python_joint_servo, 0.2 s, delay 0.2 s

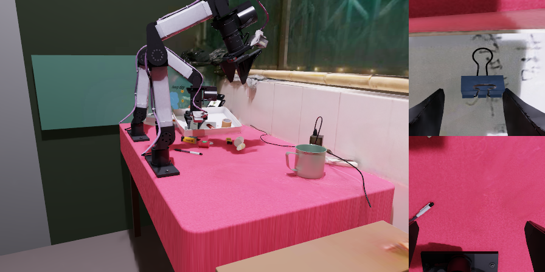R joints -11 86 111 -88 -5 -10, 273 -275 300, 45 0 -89, -1 -100 0, 87. L joints -19 98 61 -55 2 78, 270 167 32, -3 -2 -100, -99 12 3, 47. Camera -227 -1187 357, 37 90 -25, 93 -38 0
right.servo_j([-0.198, 1.500, 1.930, -1.538, -0.091, -0.169])
right.gripper.move(0.087)
left.servo_j([-0.339, 1.711, 1.071, -0.955, 0.027, 1.356])
left.gripper.move(0.047)

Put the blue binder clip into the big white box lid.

left.servo_j([-0.343, 1.650, 1.216, -1.164, 0.030, 1.356])
left.gripper.move(0.059)
